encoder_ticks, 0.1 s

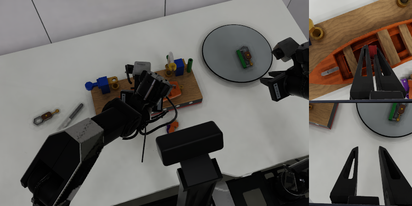R joints 8 67 -58 37 5 -5, 231 -296 184, 67 17 -72, 25 -97 0, 28. L joints -55 114 -79 14 23 -25, 327 5 87, 66 -25 -71, -35 -94 1, 9. Camera -105 101 902, 43 -13 -89, -28 -96 0
2134,2808,1385,2474,2107,1991,28,1428,3347,1153,2211,2305,1769,9

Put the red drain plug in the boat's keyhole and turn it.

2134,2808,1385,2474,2107,1991,29,1427,3352,1163,2199,2308,1769,0
